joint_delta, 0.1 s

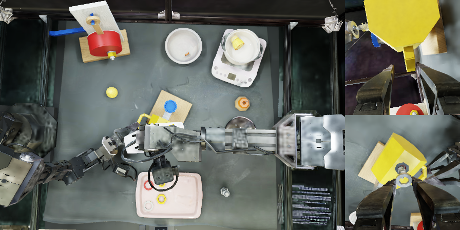R joints 0 27 -23 0 85 -105, 5 23 158, 1 1 -100, -26 96 1, 22. L joints -26 32 55 118 86 -82, 34 92 78, 57 -82 -4, 5 9 -99, 33. Camera 3 -17 860, 9 -1 -100, 3 -100 1

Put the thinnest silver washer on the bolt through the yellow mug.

R499501505500499503478 L500500500500500500501
